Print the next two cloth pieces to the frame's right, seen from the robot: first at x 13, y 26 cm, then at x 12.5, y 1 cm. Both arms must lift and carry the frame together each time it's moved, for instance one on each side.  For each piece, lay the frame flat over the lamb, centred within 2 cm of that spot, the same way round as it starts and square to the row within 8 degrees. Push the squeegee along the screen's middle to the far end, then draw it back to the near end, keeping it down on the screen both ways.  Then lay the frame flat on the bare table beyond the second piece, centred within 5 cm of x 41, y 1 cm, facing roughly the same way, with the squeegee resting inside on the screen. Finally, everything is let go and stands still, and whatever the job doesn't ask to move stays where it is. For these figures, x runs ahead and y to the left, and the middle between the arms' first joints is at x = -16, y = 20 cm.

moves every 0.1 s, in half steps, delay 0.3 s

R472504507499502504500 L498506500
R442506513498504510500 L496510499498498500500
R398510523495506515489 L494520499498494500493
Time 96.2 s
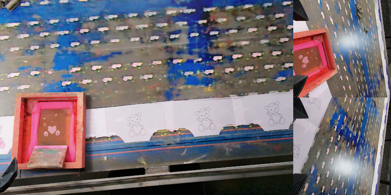C579 R617699278460559570588502548103e594677164 L397699255521560577596502472104e444680150

R370514530494510519489e472502488 L494526501498492500493e498484481
R352512528494508519484e472500486 L494528499496492499490e492480476
R353520514490506518488 L495530493492494500493
R349516513490504518487 L494528497494494499491
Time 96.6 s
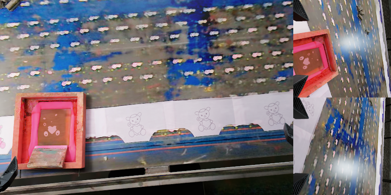C579 R603701281460558571590510543100e590678164 L396701256519560577597502475101e444679150

R351514514490506518491e474512509 L494528499496494499494
R349512511490504518489e488508508 L492528498498492500491e495486483
R351518504487502516492 L494528499498492500494e492482480
R351518500487502514490 L493532493494494499491
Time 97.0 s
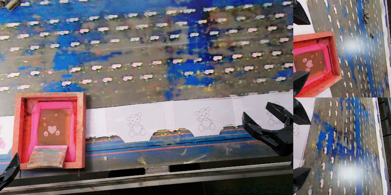C579 R575705285458558570591524535084e583680164 L395707255515563576598501479091e444677147

R350514497487502514492e488516522 L494528497494494499494
R355522490483502513491 L492528498496494499491
R358524489484500511493 L494526501498494500494e488486488
R352522484483500513492 L494528501496494499491e487482485
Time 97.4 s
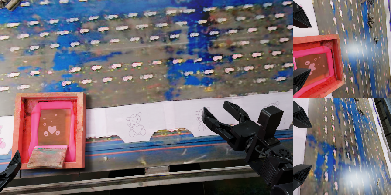C579 R546710286456560567589536527074e579683167 L393712255511565575599501485082e443675145

R351522481482500511494 L495530493494496501494
R350524473480498508493 L493528497496494499491
R351522471480496508495 L492528498496492499494
R352524465478496508495e484522562 L494528499496492499491e489488492
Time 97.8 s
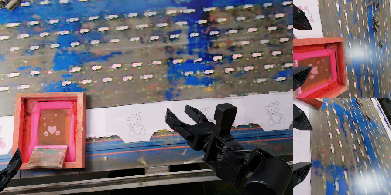C579 R518715284454565560587545519065e575687174 L392717255508566574599500489073e442674143

R355524462478496506500e484522570 L496526499498492500494e486486489
R360528457477492504500 L493530495496494501492
R360528455477492504500 L494530497496494499494
R362524453477492502500e476512605 L494526499496494499491
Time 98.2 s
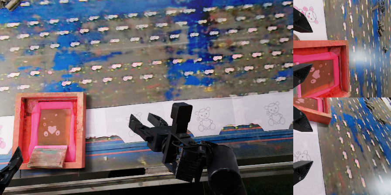C579 R489721278451572549585552510060e571691185 L390722255504568573600500495064e441674143

R364526447476490499500e478504626 L492526500496494499493e486494497
R397524462484492497500 L494522501498494500493e483488495
R426518473491492496500 L496518497
R458506484494496499500e491492557 L500510498
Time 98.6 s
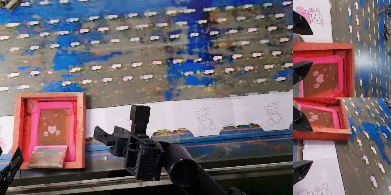C579 R461727268447578533583555502059e566693201 L389728255500570572600500499055e441673143

R488500500 L498504498
hold
hold
hold
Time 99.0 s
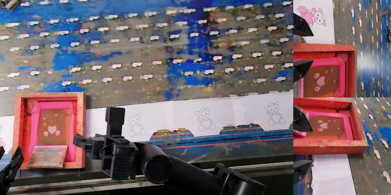C579 R448730263447581525584555501059e562692217 L388730255499570571600500501050e439672143

hold
R489518504 L499518518498498500500
R476536510 L499534535
R467544514e490486553 L502544551
R464548517 L501550557
R474540517 L501540549e474514532
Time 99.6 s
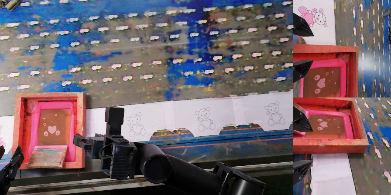C579 R447733264447581525584554501059e562692219 L387733256498571570600500502050e438673144

R481528513 L503528537e475506522
R487510506502498500460 L501514518500502500460
R495500503502498500460 L502504509500500500460
R498498500500500500460 L500498502500500500460
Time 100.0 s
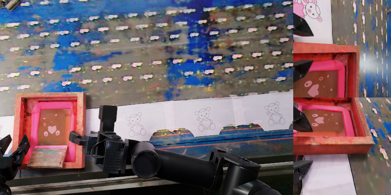C579 R441742266447581525584554500059e560689229 L387742265498571571600500502050e434677151

R498500500500500500463 L502498500500500500478
R498500498500500500463 L502498502500500500480
R498500498500500500464 L502498502500500500480
L502498502500500500480
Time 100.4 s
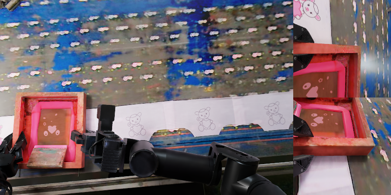C579 R440742267447581525584554501037e559688232 L387743267499571570600500502021e433677152

hold
hold
hold
hold
R494486499 L506486501
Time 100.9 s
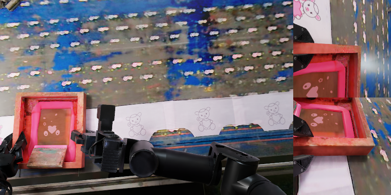C579 R440742267447581525584554501037e559688233 L387743267498571570600500502021e432677152

R490472498 L510474502
R509456498 L526460503
R528446501 L546450505
R561458502501496504490 L579464503504500499490
R587474503501494504490 L603478504504498499490
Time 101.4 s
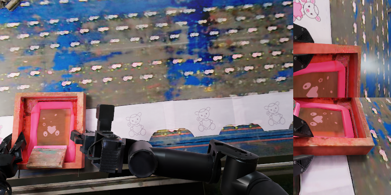C579 R441740267449582525585553500036e560687234 L388741266497572569600501503021e433677151

R600486501 L618494499e545490468
R600488499499496504490 L618496499501498496490e537484468
R598490497497496504490 L617498496
R600490499499496504490 L616498498503498496490
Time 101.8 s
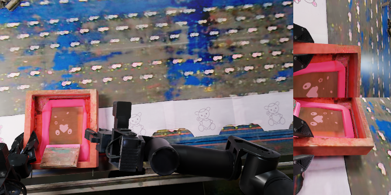C579 R454735268448582525585553502036e572687236 L400735267496571570600502504021e439676148

R599490503501496504490 L616498500
R599490503499496504490 L618498499501498496490e516484481
R597488503500496502490 L616496500501498496490e503484484
R598488501500496502490e590452468 L616496500500500498490
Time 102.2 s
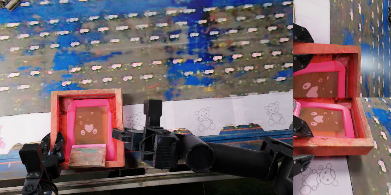C579 R478735268448582523585553505036e596683234 L425735266494571570600502506021e448674142

R599490503e588446464 L618498500
R600492501501496504490 L618500499503498496490e513500498
R581502501 L600510499e497502504
R562512498 L582522500501500496490
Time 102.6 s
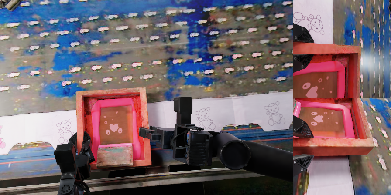C579 R500735269447582522585553506035e616673230 L447735266492571570600502509022e452672140

R531518498 L549530501
R506520499 L524530501e473508511
R492514498 L508524502e459506512
R490508498 L502518502
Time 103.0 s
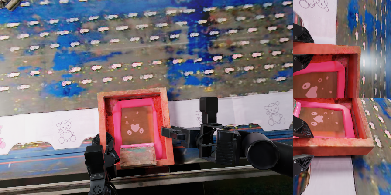C579 R517738270447582521585553508035e628662225 L464738265491571570599502511022e453673140

R492502500 L502510502
R494500501 L500508500
R494502499499498504506 L500510498e470502508
R496502497 L500510498e464502509
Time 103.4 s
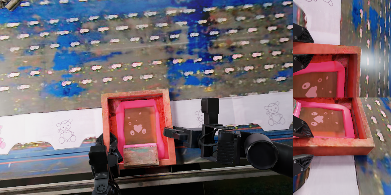C579 R518742270447582521585553508035e628663225 L465742265492571570599501511022e448674142

R498502498 L500508498
R499502496e498508491 L502504498
R499502496e498508491 L502504498
R499502496
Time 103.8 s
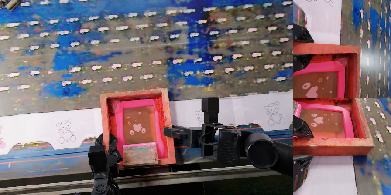C579 R518742270445581521584554509036e628663225 L465743266492570570599500511021e445674143

R499502496
R499502496
R499502496
R499502496
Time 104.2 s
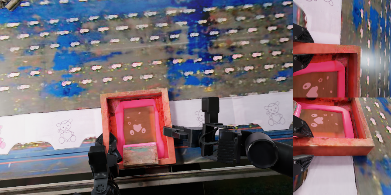C579 R518742271445581521583554509036e628663224 L465743266492570570599500511021e444674143

R499502496
R499502496 L502502500500500500525
R499502496 L502502500500500500525
R499502496 L500502498498500500521
R499502496 L498502498498500500508
R499502496
R499502496
R499502496
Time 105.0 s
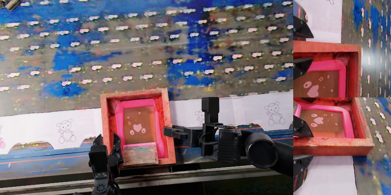C579 R518742271445581521583554509036e628663224 L465743265493571570599500510043e444674143

R499502496
R499502496 L498476487
R499502496 L501452476
R499502496 L513422454505512505500
R499502496 L524404437509526508500
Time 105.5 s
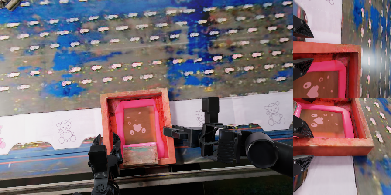C579 R518742271445581521583554509036e628663224 L465742265493571570599500510044e443673142

R499502496 L541430435512546512500
R499502496 L549462444515560517500
R499502496 L553492447514566521500
R499502496 L552502455516566521500
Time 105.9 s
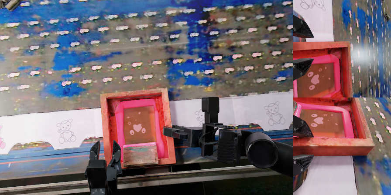C579 R518742271445581521583554509036e628663224 L468725258499566575600504498044e434662136

R499502496 L549508459516566521500
R499502496 L546506460518566522500
R499502496 L546504464518566522500
R499502496 L545504466518566522500
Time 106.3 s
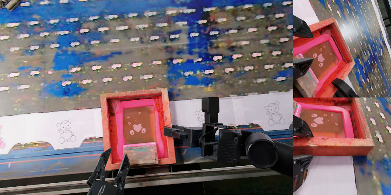C579 R518742271445581521583554509036e628663224 L479721250526556579588521457044e410647142

R499502496 L543500470521566520500e452480570
R499502496 L543500470522566521500e461486566
R499502496 L540508473522562523500
R499502496 L541512475521564520500
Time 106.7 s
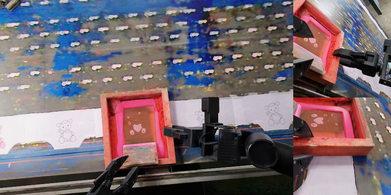C579 R518742271445581521583554509036e628663224 L489720243553551567554541426044e395641157

R499502496 L524530494514540513500
R499502496 L503552517509516508500
R499502496 L499544524
R499502496 L498526532
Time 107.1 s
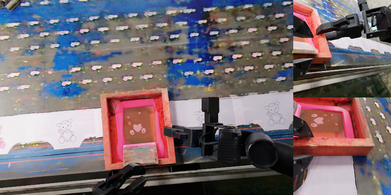C579 R518742271445581521583554509036e628663224 L498722237572552546512556418044e391642168

R499502496 L498512530
R499502496 L497508528
R499502496 L499504516
R499502496 L499502504
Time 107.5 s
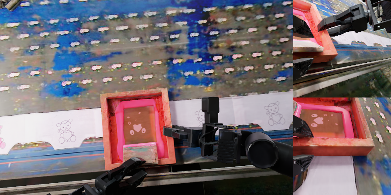C579 R518742271445581521583554509036e628663224 L498729241573553544507558419044e394650167

R499502496
R499502496
R499502496
R499502496
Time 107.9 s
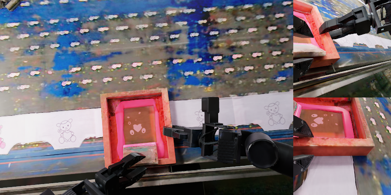C579 R518742271445581521583554509036e628663224 L498730244573552545507559419044e395652167

R499502496
R499502496
R499502496
R499502496
R499502496 L497500507500502500500
R499502496 L493498515500504500500
R499502496 L492486523
R499502496 L493474527
R499502496 L496470530
R499502496 L498474530498500500500
R499502496 L497482536490500498500
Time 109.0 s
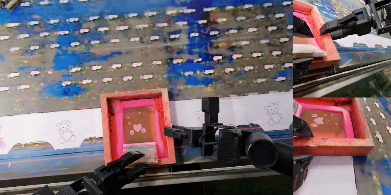C579 R518742271445581521583554509036e628663224 L497729246574553543506558419044e394652169

R499502496 L496486544486500499500
R499502496 L496508544488500500500
R499502496 L499526538490500498500
R499502496 L499536526490498498494
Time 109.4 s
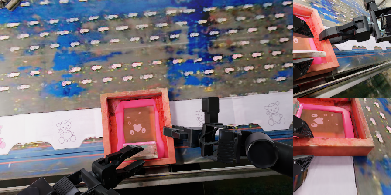C579 R518742271445581521583554509036e628663224 L496726251574555539506552415044e394653171

R499502496 L500534522492498498494
R499502496 L499522506486498499475
R499502496 L498506498480498498478
R499502496 L500496510486500497481
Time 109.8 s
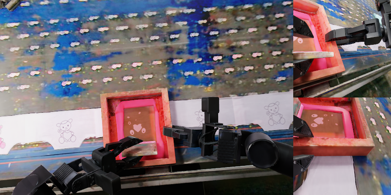C579 R518742271445581521583554509036e628663224 L495731256574558534506545411042e397659173

R499502496 L496496530496500499491
R499502496 L492498553500500500495e521534516
R499502496 L491498569e526542525
R499502496 L490494592
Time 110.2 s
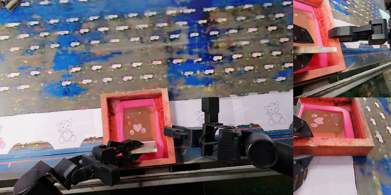C579 R518742271445581521583555509036e628663224 L495734256575560527506534406018e399663175

R499502496 L491492600
R499502496 L494492603
R499502496 L494490603
R499502496 L496490593
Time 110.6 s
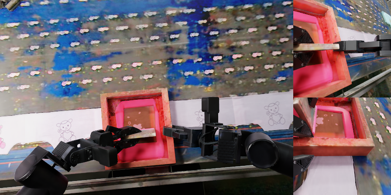C579 R518742271445581521583555509036e628663224 L493735269575561526505533406015e403670181

R499502496 L497490587
R499502496 L500490563
R499502496 L501490545e521516527
R499502496 L502494521e514512511
